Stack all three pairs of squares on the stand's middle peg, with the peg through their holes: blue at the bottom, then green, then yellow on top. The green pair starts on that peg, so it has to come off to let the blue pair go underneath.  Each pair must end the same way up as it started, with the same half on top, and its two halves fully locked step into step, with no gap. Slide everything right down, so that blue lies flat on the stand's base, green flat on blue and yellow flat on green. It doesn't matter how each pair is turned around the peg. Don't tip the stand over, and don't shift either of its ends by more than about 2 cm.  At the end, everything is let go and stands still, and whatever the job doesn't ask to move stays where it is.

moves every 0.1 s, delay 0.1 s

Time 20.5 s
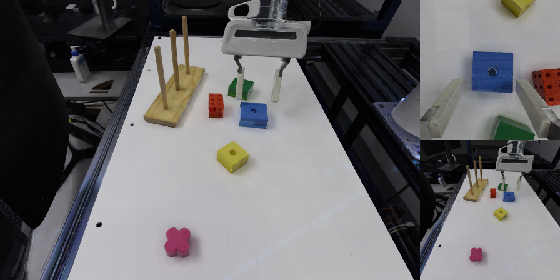C546 R530596375496590458400500508076e606447382

R496501498500504499500
R497501498500504499500
R497501498
R497501498
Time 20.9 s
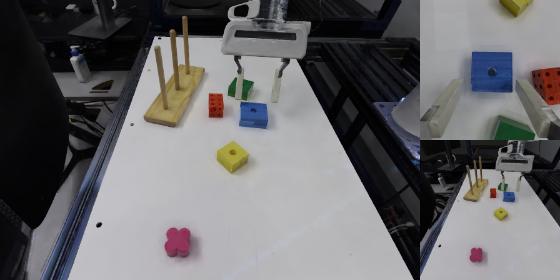C546 R530596374496591458400500510076e606447382

R498500499
hold
hold
hold
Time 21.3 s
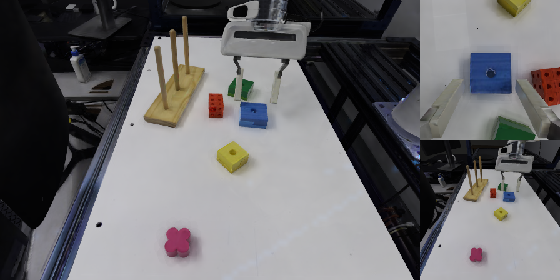C546 R530596374496591458401500511076e605447382

R499507497
R498514494
R498517492
R499519491
R499516491
R499513493
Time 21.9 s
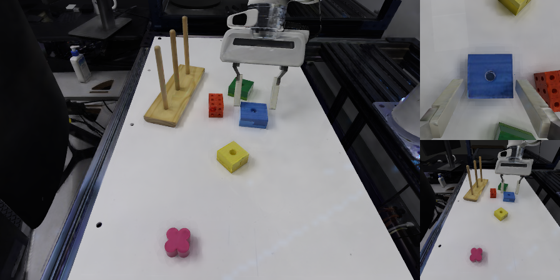C546 R529600372495591458401500511076e603449384

R498510495
R498509496
R497508496
R497508496
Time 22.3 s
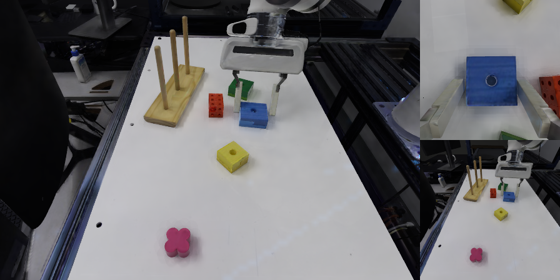C546 R529604371495591458401500512076e601451387

R497506497
R497503498
R497501499
R497500500
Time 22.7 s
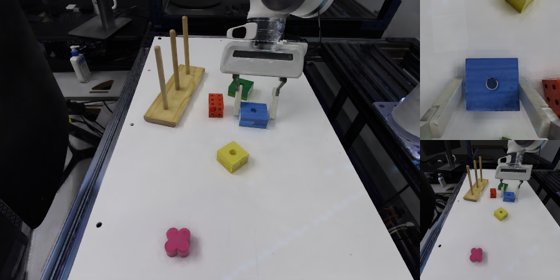C546 R530606370495591458401501512076e599452388

R497499500
R497499500
R498500500
R499500500
hold
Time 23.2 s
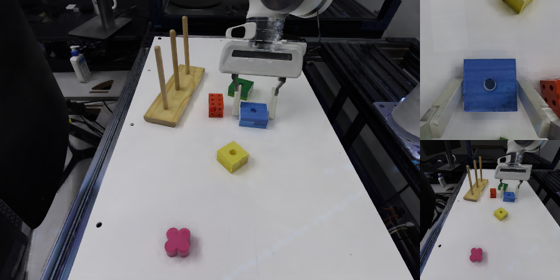C546 R529605370495591458401500512076e599452387

hold
hold
R501501501500499500460
R501501502500499500460
R501500502500499500460
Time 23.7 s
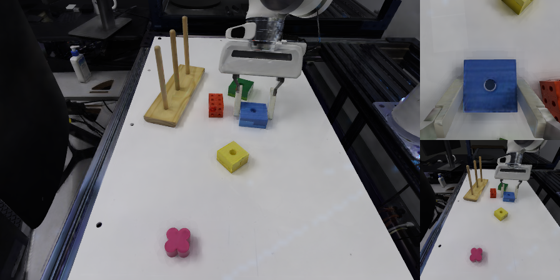C546 R529605369495591458401500511069e599452387

R501500502500499500460
R501500501500500500460
R501483502
R502465502
R500453510500508500490
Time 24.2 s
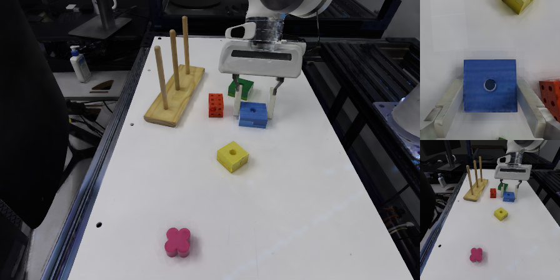C546 R528605370495591458401500511069e600452387

R499444517500516500490
R492441523501523500490
R486442524501526500490
R477442526500527500490
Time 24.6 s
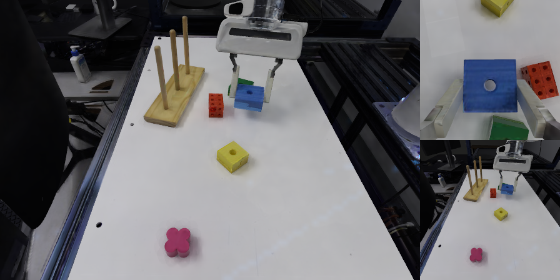C546 R525593376490591459403500524069e606447382

R469440527499528501490
R461438529498529501490
R456436530497530502490
R454437528497529501490
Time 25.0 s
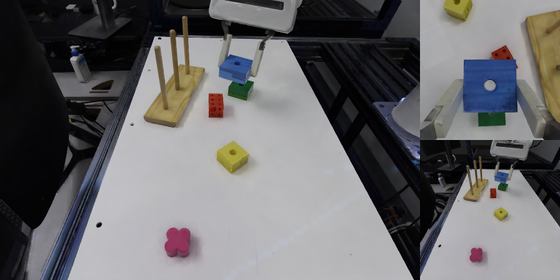C546 R515579386480592466413499549069e612443376

R453438526497529501490
R461449520498527501490
R469459514498525500490
R478469508499525500490
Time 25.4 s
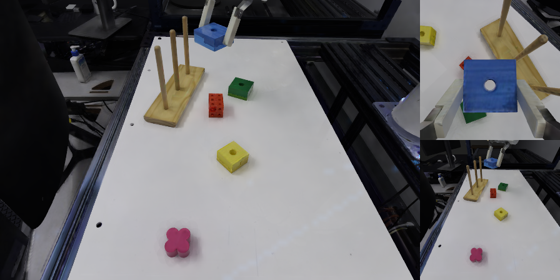C546 R501564395469591471431500572069e613443374

R482475505500526500490
R483478503501527500490
R483478501501528500490
R483478500501528501490
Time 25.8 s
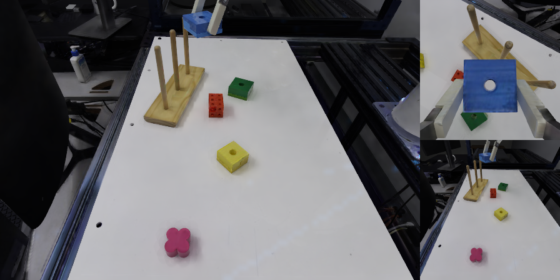C546 R494559397464591479452501588069e613443374

R483477500501528501490
R482478499501528501490
R482479499501528501490
R481480498501528501490
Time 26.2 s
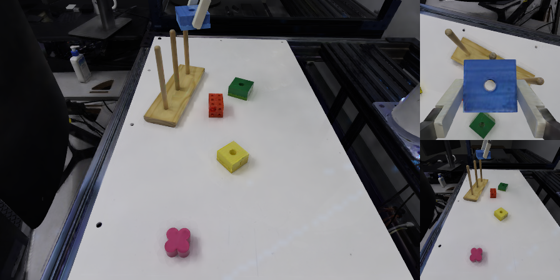C546 R488555398460591491479501598069e613443372

R480482497501528502490
R477485497500527502490
R475488496500526502490
R480492497499518502490
